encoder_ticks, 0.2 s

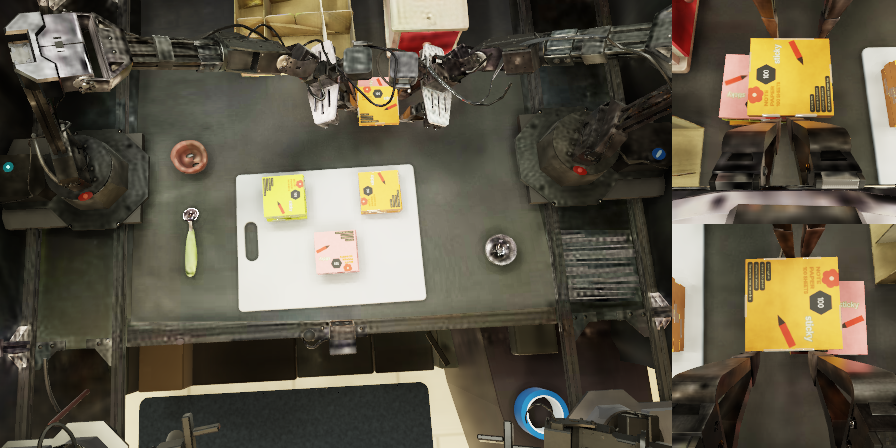R joints -25 -8 49 33 23 -50, 103 -141 69, 0 51 -86, 100 -3 -1, 40. L joints 17 19 15 -30 23 41, 118 -44 69, -2 -60 -80, -100 1 1, 4. Camera -312 13 1002, 20 -1 -98, -5 -100 0
1758,1962,2610,2422,2310,1476,40,2240,2264,2216,1707,2305,2519,4

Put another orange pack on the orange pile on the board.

1925,1916,2647,2265,2245,1742,40,2130,2224,2261,1837,2235,2315,3
